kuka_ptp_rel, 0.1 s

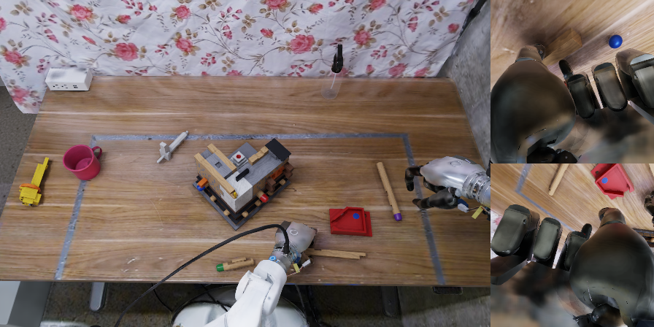R joints -81 -69 39 -109 -7 18 53, 468 -383 272, -3 26 -97, -99 -11 0, 21, tips 2 -156 237, 3 -184 238, 9 -150 145, 31 -152 139, 49 -153 126. L joints 48 11 63 -101 70 37 -26, 413 -189 11, -1 -37 -93, 100 -5 1, 27, tips -33 153 225, -31 189 223, -17 159 128, 3 163 122, 21 171 111. Camera 109 -12 1041, 49 1 -87, 2 -100 0

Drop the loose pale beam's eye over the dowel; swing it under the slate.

R: GRIP(23.3)
L: PTP_REL {A1 -0.03, A2 -0.05, A3 -0.01, A4 -0.01, A5 0.03, A6 0.00, A7 -0.06}
L: GRIP(30.0)
